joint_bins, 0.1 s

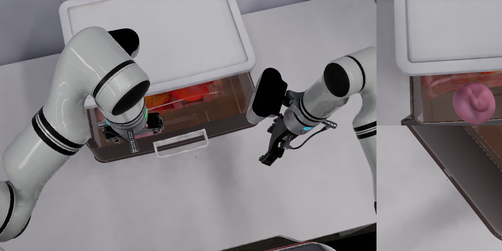R joints 40 118 -73 -73 24 101 -46, 361 -167 147, 6 20 -98, 85 -52 -6, 63. L joints -76 -94 105 80 -58 -111 -60, 384 95 316, 17 0 -98, 0 -100 0, 62. Camera 95 69 1068, 35 -8 -93, -23 -97 0

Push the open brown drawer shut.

128 128 128 128 128 128 128 255 128 128 128 128 129 128 128 255
